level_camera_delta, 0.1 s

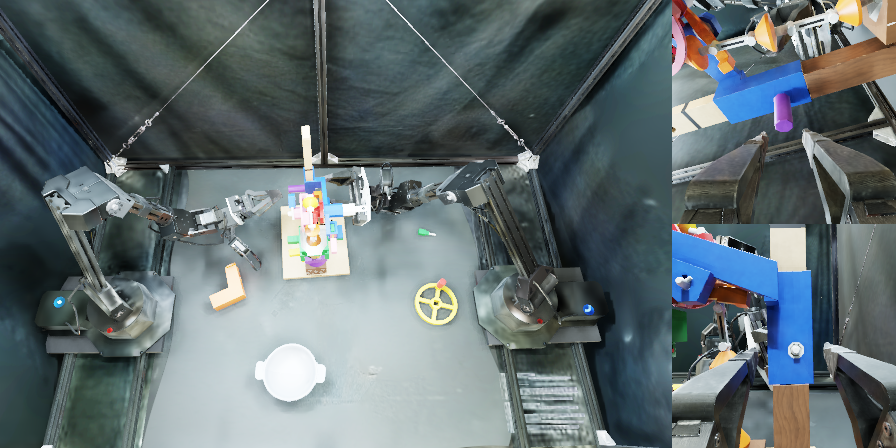R -12 890 510, -85 -51 -8, -9 -1 100, 50. L -128 891 495, 95 -7 30, -4 95 32, 26. Camera 1043, 1 90 43, 100 -2 0

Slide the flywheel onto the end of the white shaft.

R502497499500500499499 L499498500501500500499
